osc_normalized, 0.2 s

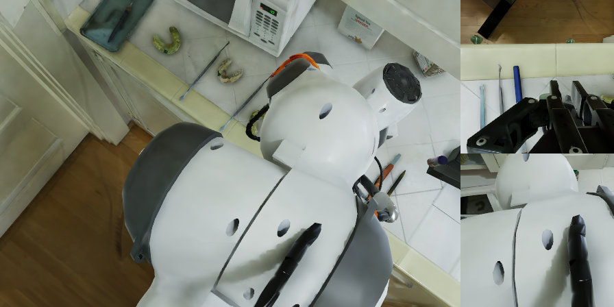R 308 -304 107, -2 27 -96, 78 60 15, 19. Camera 109 -94 1107, 23 -5 -97, -23 -97 0

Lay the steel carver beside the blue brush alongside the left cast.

[-0.120, -0.175, -0.136, -0.094, 0.095, 0.000, 0.58]
